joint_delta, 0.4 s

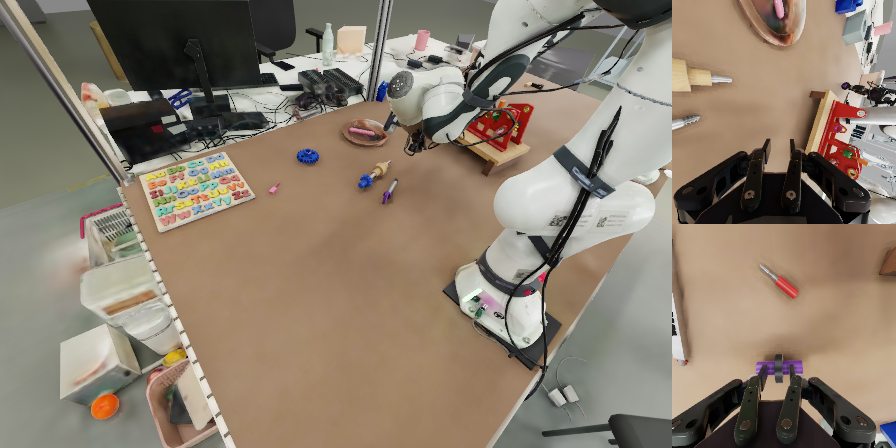R joints 1 37 14 -102 -26 152 -144, 692 -341 48, 24 -1 -97, 3 100 0, 38. L joints -39 5 25 -142 -73 135 32, 444 279 137, 4 -70 -72, 21 -69 69, 35. Camera 4 1086 669, 47 -45 -76, -62 -78 7

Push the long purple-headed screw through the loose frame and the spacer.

R500500500501500498500499 L527463524452564539719500
